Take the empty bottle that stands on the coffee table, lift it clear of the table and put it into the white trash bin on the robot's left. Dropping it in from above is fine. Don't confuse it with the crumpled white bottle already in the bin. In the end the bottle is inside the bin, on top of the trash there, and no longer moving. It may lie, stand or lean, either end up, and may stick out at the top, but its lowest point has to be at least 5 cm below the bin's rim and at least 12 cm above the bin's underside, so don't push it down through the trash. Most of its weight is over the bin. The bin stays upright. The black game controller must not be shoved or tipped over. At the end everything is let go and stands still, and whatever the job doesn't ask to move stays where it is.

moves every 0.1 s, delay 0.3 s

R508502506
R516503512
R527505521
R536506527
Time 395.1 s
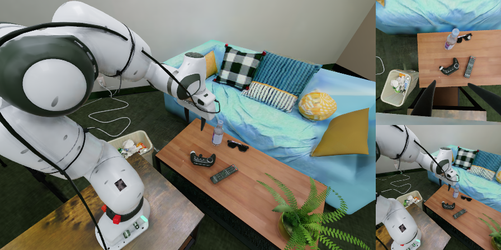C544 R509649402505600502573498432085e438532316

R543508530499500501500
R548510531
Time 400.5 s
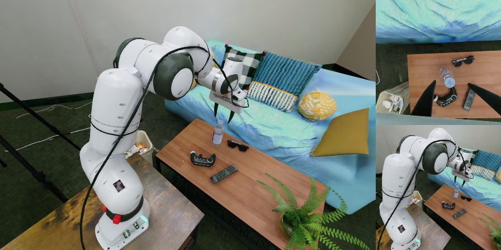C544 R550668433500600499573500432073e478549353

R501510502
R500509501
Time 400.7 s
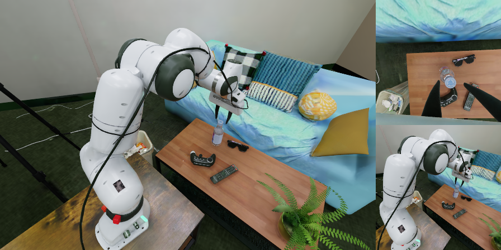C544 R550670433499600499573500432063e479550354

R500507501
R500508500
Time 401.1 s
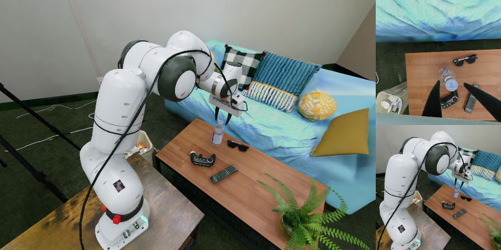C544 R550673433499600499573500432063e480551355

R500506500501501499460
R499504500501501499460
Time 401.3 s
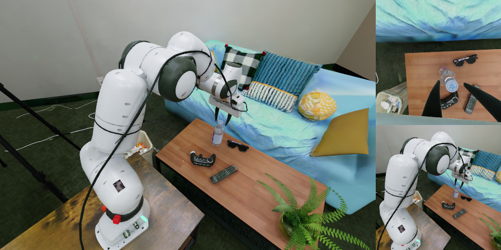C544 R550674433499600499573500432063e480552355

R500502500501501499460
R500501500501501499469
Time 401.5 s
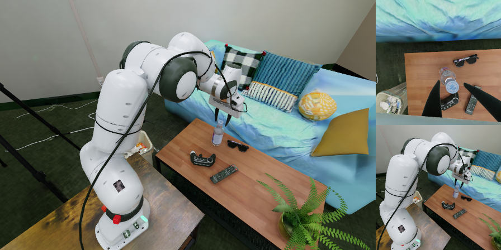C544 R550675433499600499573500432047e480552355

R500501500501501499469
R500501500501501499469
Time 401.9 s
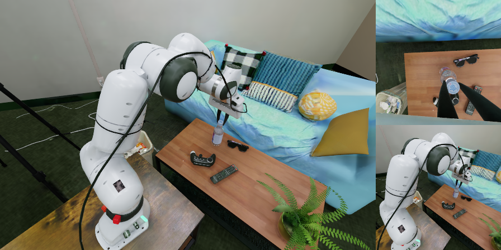C544 R550675433499600499573500432032e480552355

hold
hold
hold
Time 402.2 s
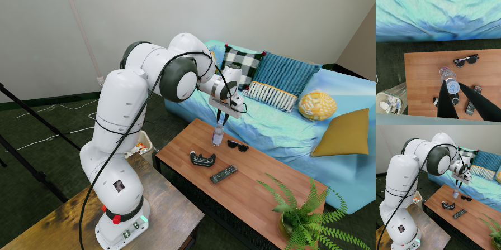C544 R550675433499600499573500432032e480552355

R498501499
R498501499
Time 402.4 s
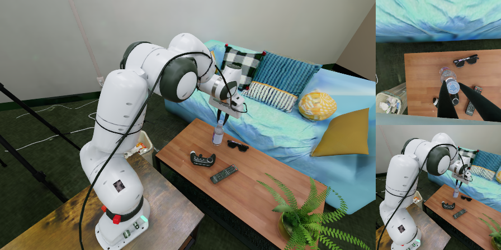C544 R551675433499600499573500432032e480552355

R498501499
R498491499
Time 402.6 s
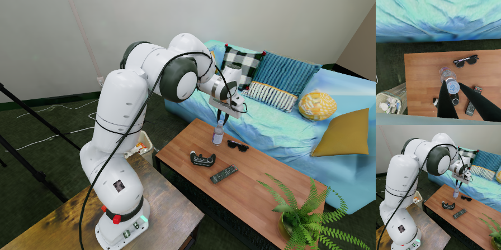C544 R551675433499600499573500432032e480552355

R498481499
R496467499
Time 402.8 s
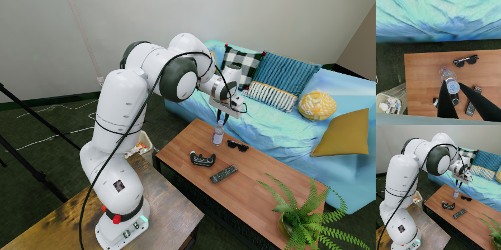C544 R551675433499600500573500432032e480552355

R494453499
R483448500499500501490
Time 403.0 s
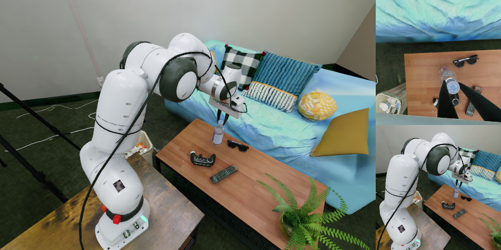C544 R551675434500600500573500432032e480552355

R472448502499499501490
R459459506499498502490
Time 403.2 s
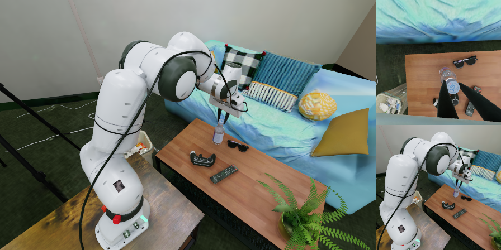C544 R551671434501600501573500432032e479550354

R448472507499497502490
R442484506498497503490
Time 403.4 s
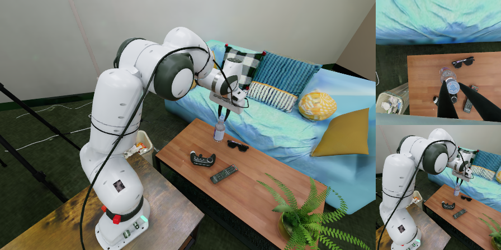C544 R550664435502600501574500432032e476548352

R440491505498497503490
R441493504498497502490
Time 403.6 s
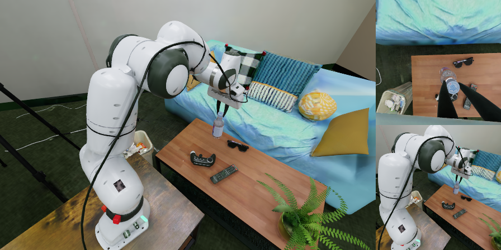C544 R543659437502600502575500434032e472545350

R443493505498497502490
R445492505499496501490
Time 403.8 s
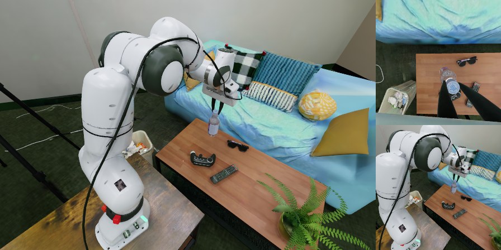C544 R535658439501600501576500435032e470543349

R446492506499496500490
R447492506500496500490
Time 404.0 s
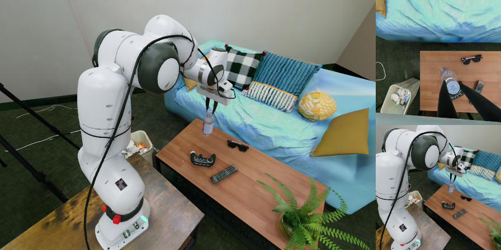C544 R529659440500600500577500437032e468543349

R448493506500496500490
R449493506500495500490
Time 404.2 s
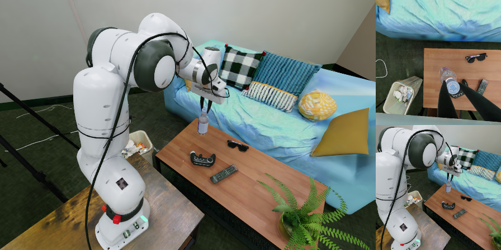C544 R522658442500600500579500438032e465541349

R449493506500495500490
R449493507500495500490
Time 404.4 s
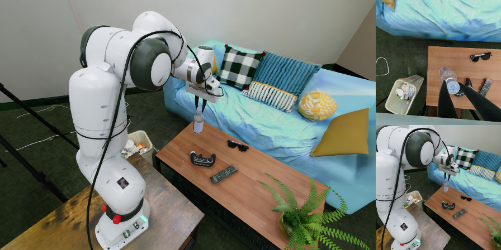C544 R514658444499600500580501440032e463541348

R449493507500495500490
R449493507500495499490
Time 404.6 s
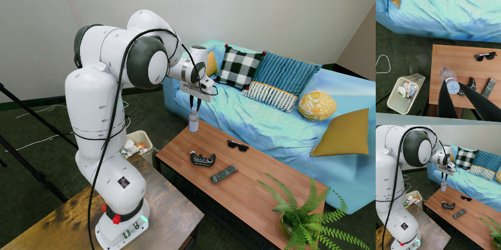C544 R507658445499600500582501443032e461540347

R449493507499495499490
R449493507499495499490
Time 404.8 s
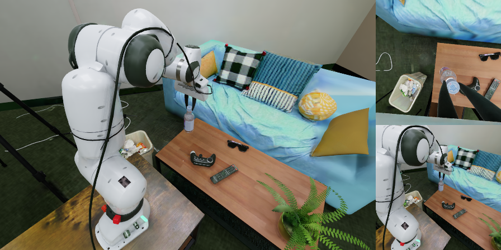C544 R500658447499600500584501445032e459539347

R450493507499495499490
R451493507499495499490
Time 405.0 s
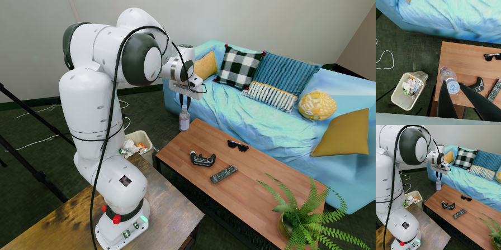C544 R490658449499600500586501448032e456539347

R452493507500495499490
R453494507500495499490
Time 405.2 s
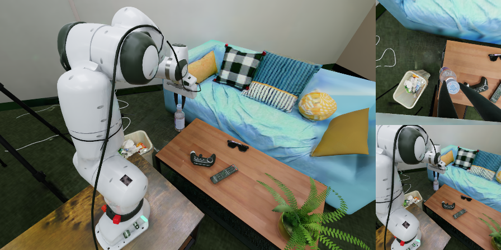C544 R483658451499600500587501451032e455538347

R453495507500494499490
R453498507499494499490
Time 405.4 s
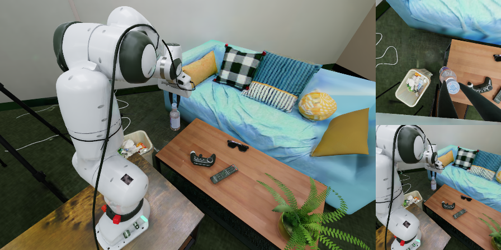C544 R477658453499600500588501453032e454538347

R453501507499495499490
R453505508499495499490
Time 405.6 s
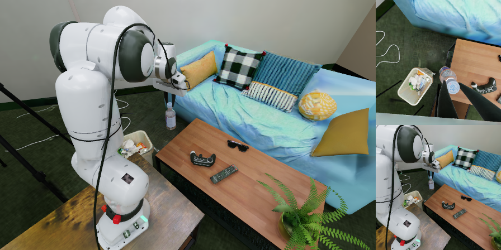C544 R470658454499600501590501455032e452538348

R453509510499495499490
R454514511499495500490
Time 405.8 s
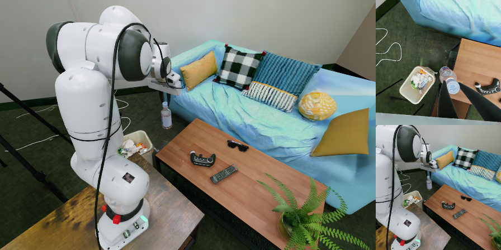C544 R461658456499600500591501459032e451538348

R455517512499495500490
R457521513499495500490
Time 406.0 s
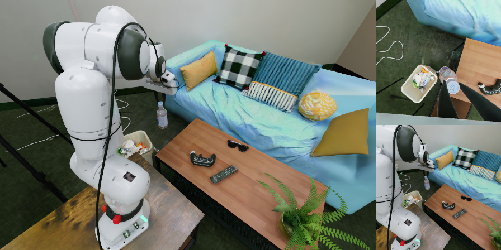C544 R456659456500600500592500461032e450539349

R458523514499496500490
R459525515499496500490
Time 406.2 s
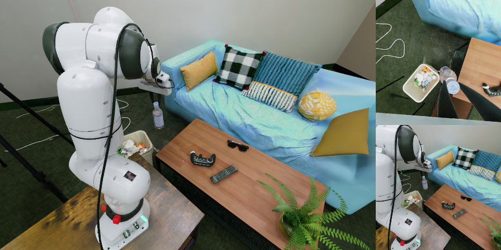C544 R449662457500600500593500464032e449539351

R460527516499496500490
R462529516499496500490
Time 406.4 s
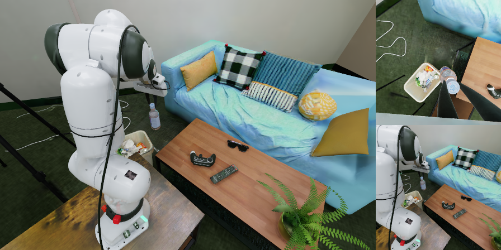C544 R443665458500600500594500466032e449541354

R463531516499497500490
R465533516499497501490
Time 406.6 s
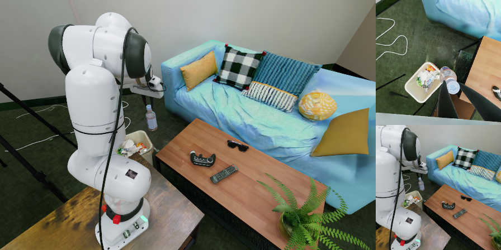C544 R437670460500600500595500468032e449542357

R467534515
R477525513
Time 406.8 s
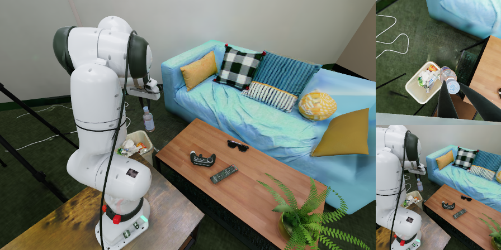C544 R432674461500600500596500471032e448545360

R481522513499499500490
R484518513
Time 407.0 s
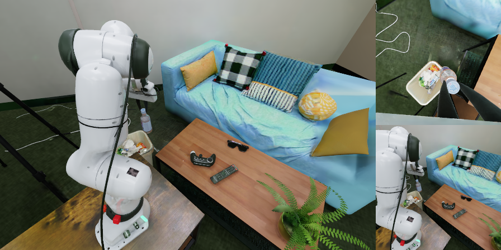C544 R427679462499600500596501472032e448547364

R485516512
R486515511
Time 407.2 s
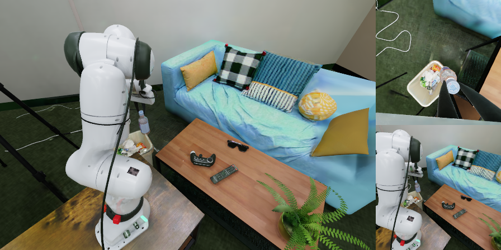C544 R424684463499600500596501473032e448549367

R488513510
R490511510
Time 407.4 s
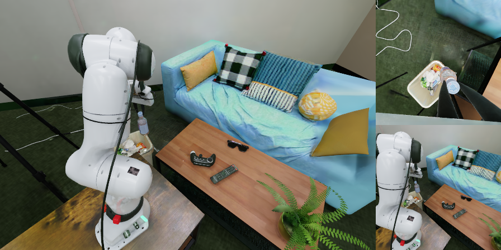C544 R421687464498600500596501474032e448552370

R492509509
R493507509
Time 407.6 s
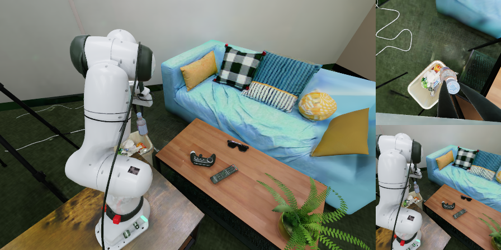C544 R419689464498600500596502474032e448553371

R494507508
R494506508
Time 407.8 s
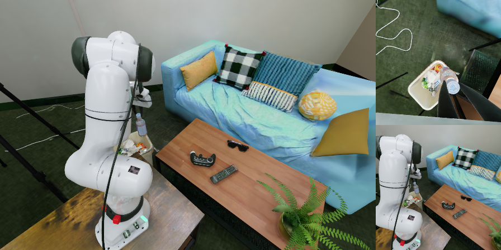C544 R418691465498600500596502474032e447554373

R495505508
R497503508
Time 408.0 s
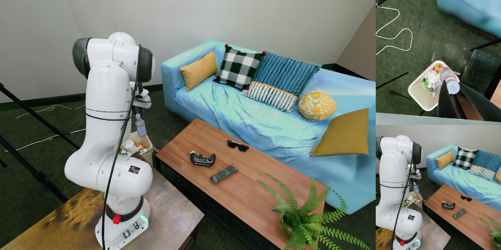C544 R417692465498600500596502474032e447555374

R498501507
R499500507
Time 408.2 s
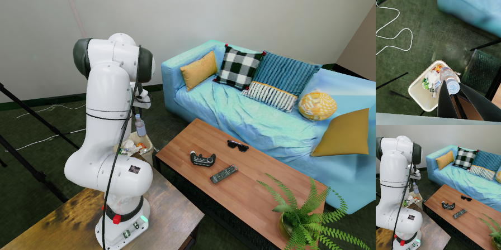C544 R416693465498600500596502474032e447555374

R500499506
R500499506
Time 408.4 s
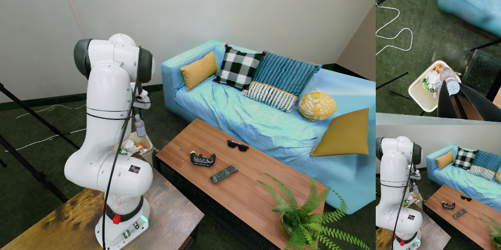C544 R416693465498600500596502474032e447556375

R500499506
R500499506
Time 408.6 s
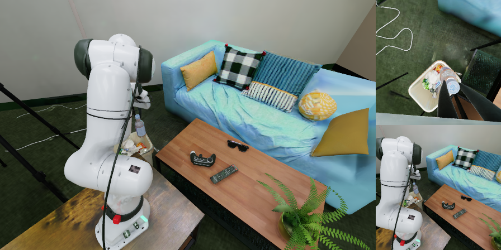C544 R416693465498600500596502473032e447556375

R499499506
R499500504
R499500502
hold
